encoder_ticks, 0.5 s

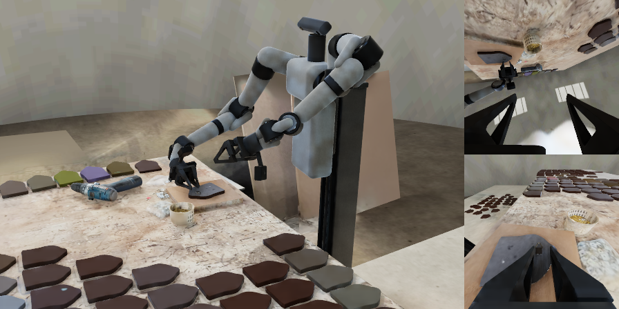R joints -15 30 -26 -80 13 -15 -82, 429 -31 52, -23 91 -34, 97 25 -1, 26. L joints -98 72 -118 -103 -118 16 12, 400 223 239, 64 -53 -55, 74 62 26, 90. Camera 914 1700 824, -32 -88 -34, -94 34 0
1873,2393,1748,1139,2202,1879,1110,26,938,2863,700,881,710,2230,2189,90

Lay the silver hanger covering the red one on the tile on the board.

1868,2400,1732,1137,2206,1878,1119,28,938,2863,700,881,710,2230,2189,90
